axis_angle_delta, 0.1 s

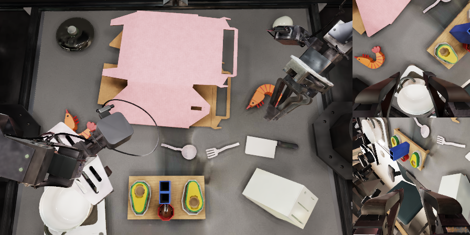R 15 -187 221, -55 57 -61, 11 -67 -73, 23. L -70 165 163, 7 -3 -100, -77 -63 -4, 38. Camera -107 -8 698, 24 1 -97, -1 -100 -1

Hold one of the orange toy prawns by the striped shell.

right position: -0.4 1.7 1.7; rotation: -0.34 0.56 -0.75 7.0; gripper: 2.4
left position: 2.5 3.4 -1.8; rotation: 0.17 0.16 -0.97 10.3; gripper: 3.8
